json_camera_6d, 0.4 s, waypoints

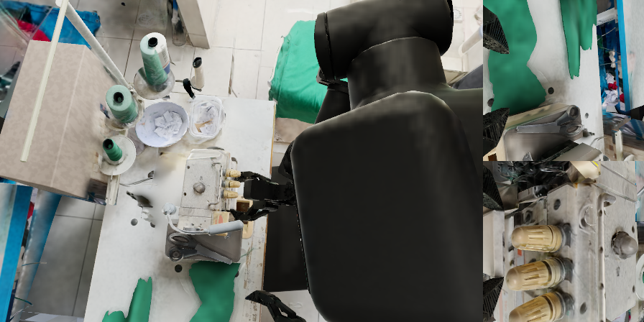R -32 109 914, -71 9 70, 9 -97 22, 81. L 4 376 735, -69 2 72, 20 -96 21, 70. Camera 1012, 0 -22 -98
{"right": {"position": [-0.032, 0.109, 0.914], "rotation": [-0.697, -0.216, -0.683, 0.086, -0.972, 0.220], "gripper": 0.081}, "left": {"position": [0.004, 0.376, 0.735], "rotation": [-0.693, -0.295, -0.658, 0.203, -0.955, 0.215], "gripper": 0.070}}

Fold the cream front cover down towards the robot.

{"right": {"position": [0.010, 0.114, 0.922], "rotation": [-0.701, -0.217, -0.680, 0.087, -0.971, 0.221], "gripper": 0.073}, "left": {"position": [0.004, 0.376, 0.735], "rotation": [-0.694, -0.294, -0.657, 0.202, -0.956, 0.215], "gripper": 0.070}}
